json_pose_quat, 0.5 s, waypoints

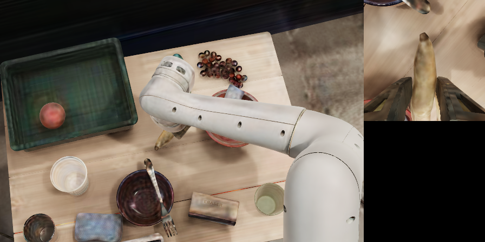R 590 -52 103, 0 0 -100, 80 60 0, 33. Camera 166 27 1331, 34 -8 -94, -24 -97 0
{"arm": {"position": [0.590, -0.052, 0.103], "rotation": [0.002, -0.448, -0.894, 0.002], "gripper": 0.033}}

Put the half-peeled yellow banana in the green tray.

{"arm": {"position": [0.642, -0.002, 0.163], "rotation": [-0.001, -0.447, -0.894, 0.000], "gripper": 0.000}}
